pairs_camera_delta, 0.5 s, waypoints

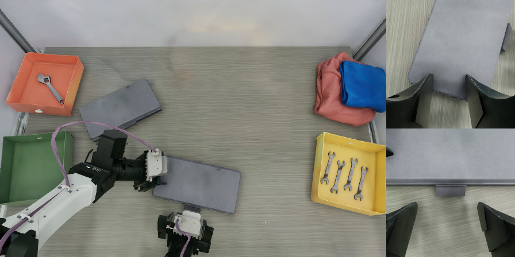R -12 250 782, 20 -64 74, 98 20 -9, 84. L -84 131 815, 84 12 53, 10 92 -37, 45. Camera 863, 0 -37 -93

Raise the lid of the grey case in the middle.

R: position x=+4 y=+0 z=+21 rotation rx=-0.2 ry=+0.3 rz=+0.1 grip=+1 | L: position x=-5 y=+11 z=+8 rotation rx=-2.5 ry=-2.4 rz=+0.1 grip=-1
